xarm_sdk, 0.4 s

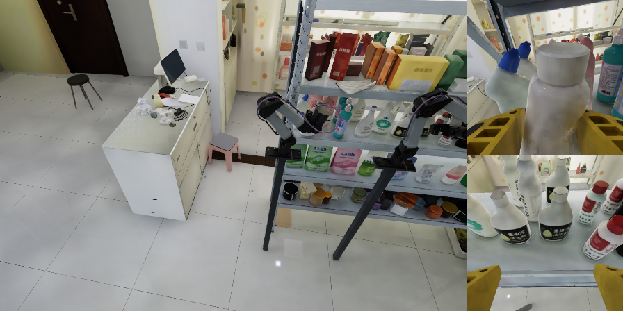R 136 -530 178, 87 0 -50, 0 -100 0, 94. L 195 150 187, 100 -5 -6, -6 -99 -11, 48. Camera -1119 448 1031, 72 10 -69, 14 -99 0
right.set_servo_cartesian([136.0, -530.3, 177.7, -179.6, -59.9, -0.3])
right.set_gripper_position(846)
left.set_servo_cartesian([195.3, 150.3, 186.9, -120.4, -82.9, -62.9])
left.set_gripper_position(429)

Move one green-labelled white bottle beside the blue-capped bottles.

right.set_servo_cartesian([136.0, -530.3, 177.7, -179.4, -60.0, -0.5])
left.set_servo_cartesian([207.6, 175.6, 152.9, -117.0, -79.0, -63.8])
left.set_gripper_position(266)
